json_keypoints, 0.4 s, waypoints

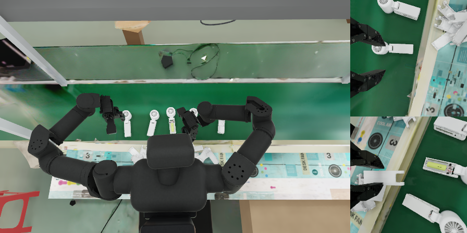R 235 -96 88, -24 2 -97, 38 -92 -12, 37. L 351 333 138, 2 8 -100, -19 98 7, 62. Camera -36 -31 1323, 33 1 -94, 0 -100 -1
{"right": {"points": [263.2, -99.4, 204.4, 224.0, -70.4, 91.1, 245.7, -122.4, 84.6]}, "left": {"points": [348.2, 323.1, 257.4, 343.0, 372.6, 140.8, 358.5, 292.7, 134.8]}}

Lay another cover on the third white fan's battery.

{"right": {"points": [305.5, -65.2, 197.2, 280.5, -32.9, 82.1, 293.5, -76.8, 76.2]}, "left": {"points": [348.2, 323.1, 257.4, 342.8, 373.3, 140.9, 358.6, 292.1, 134.7]}}
